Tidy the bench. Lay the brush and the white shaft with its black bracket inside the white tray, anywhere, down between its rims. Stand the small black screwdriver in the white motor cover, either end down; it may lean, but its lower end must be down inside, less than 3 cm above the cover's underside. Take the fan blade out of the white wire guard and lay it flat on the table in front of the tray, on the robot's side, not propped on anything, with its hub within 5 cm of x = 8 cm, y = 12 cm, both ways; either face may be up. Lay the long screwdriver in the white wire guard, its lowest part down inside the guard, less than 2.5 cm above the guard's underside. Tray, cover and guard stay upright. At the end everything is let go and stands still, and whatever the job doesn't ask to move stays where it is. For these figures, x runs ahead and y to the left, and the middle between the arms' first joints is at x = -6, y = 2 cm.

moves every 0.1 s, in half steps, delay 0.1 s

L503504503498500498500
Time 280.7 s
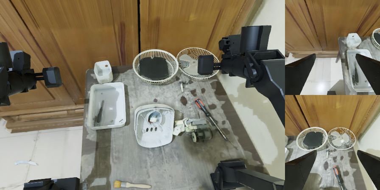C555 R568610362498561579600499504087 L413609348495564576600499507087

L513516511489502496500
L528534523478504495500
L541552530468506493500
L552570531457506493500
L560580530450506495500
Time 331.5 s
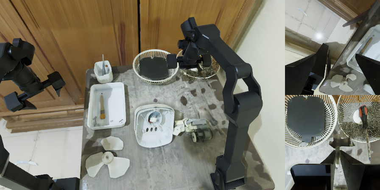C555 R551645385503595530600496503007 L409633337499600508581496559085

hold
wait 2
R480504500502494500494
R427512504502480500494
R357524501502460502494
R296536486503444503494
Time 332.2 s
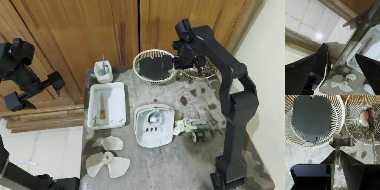C555 R542648385500595531599496511007 L409633337499600508581496559085

R257546460505434503494
R242552428507432503494
R251552402507432503494
R285548388505440503494
R336540397502452502494
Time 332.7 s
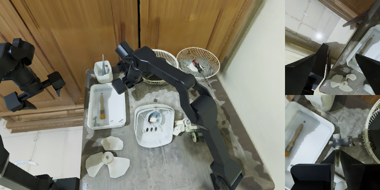C555 R483660370480594529578497563007 L409633337499600508581496559085

R402526430500470502494
R463510471500488502494
R495502497
R503500503
hold
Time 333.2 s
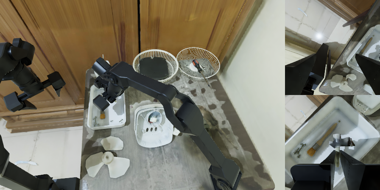C555 R466665359474593525565498576007 L409633337499600508581496559085

hold
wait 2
R498510498499500496494
R495518497497500495494
R495526495497498495494
R497526497497498497494
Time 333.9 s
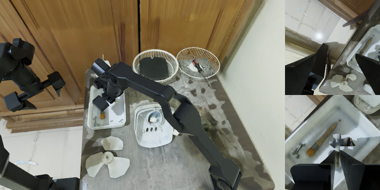C555 R466667358476594524565497576007 L409633337499600508581496559085

R496524499497500497494
R496526499497500497494
R498526498497500497494
R500526498
R498524498
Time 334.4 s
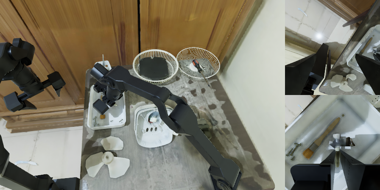C555 R465673358479595521564497577007 L409633337499600508581496559085

R498524500
R500518500
R500510500
R500506500498500500518
R500500500498500500518
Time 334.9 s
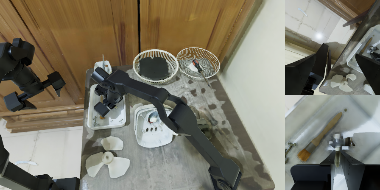C555 R465677357479596521564497577007 L409633337499600508581496559085

R500500500500500500515
hold
hold
hold
hold
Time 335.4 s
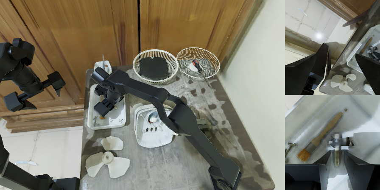C555 R465678357479596521564497577023 L409633337499600508581496559085

R502464500502500502500
R504426499503500505500
R526400496506502507540
R546394494506506507540
R554410494503506503540
R552420495503506503526
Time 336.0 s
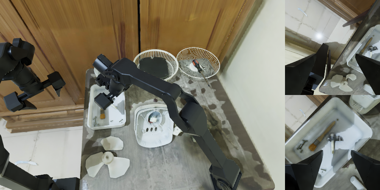C555 R470658357476594525566497575066 L409633337499600508581496559085

R530454495502502502513
R510486498
hold
hold
hold
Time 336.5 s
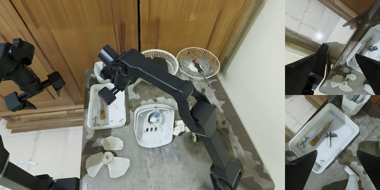C555 R475649357475593526567497574085 L409633337499600508581496559085

hold
hold
hold
hold
hold
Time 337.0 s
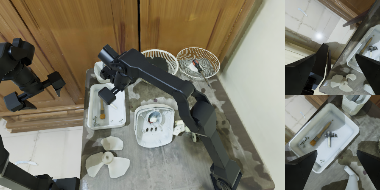C555 R475649357475593526567497574085 L409633337499600508581496559085

hold
hold
hold
hold
hold
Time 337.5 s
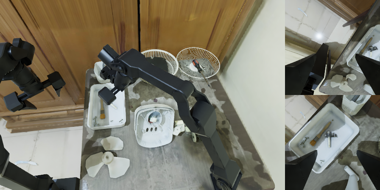C555 R475650357475593526567497574085 L409633337499600508581496559085

done
